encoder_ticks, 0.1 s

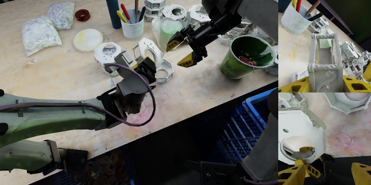R joints 17 123 116 -81 -44 39, 370 -83 186, -17 67 -72, -43 -71 -56, 59. L joints -56 99 43 42 -48 -58, 343 27 174, 98 -12 -16, 4 -68 74, 36. Camera 56 2 554, 40 7 -91, 9 -99 -3
2236,3443,3367,1125,1553,2495,59,1412,3172,2538,2526,1500,1384,36

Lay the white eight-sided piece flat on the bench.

2240,3456,3367,1120,1528,2494,58,1403,3192,2539,2574,1497,1393,0
